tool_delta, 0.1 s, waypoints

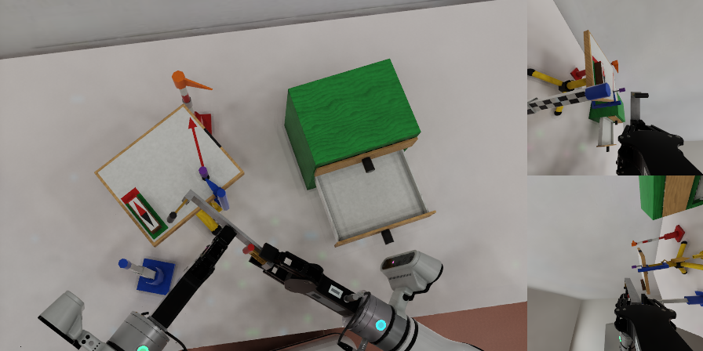R 3 707 81, -85 -24 46, -30 95 -6, 37. L -51 691 105, 56 24 79, 31 -95 7, 12. Camera 935, 0 97 26, 100 0 0

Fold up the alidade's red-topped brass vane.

R499500506500500501502 L500499500500499500488
